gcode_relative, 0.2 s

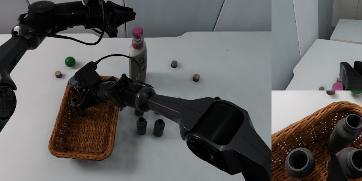R 398 167 81, 45 55 -70, 77 -64 -2, 30. L 495 22 319, 36 -91 -22, -93 -37 0, 9. Camera 3 2 696, 55 1 -84, 0 -100 -1

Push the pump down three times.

T1 G91 G1 X0.0 Y-0.1 Z0.6 A0.0 B0.0 C0.0 S19.7
T2 G91 G1 X0.0 Y0.0 Z0.0 A0.0 B0.0 C0.0 S8.6
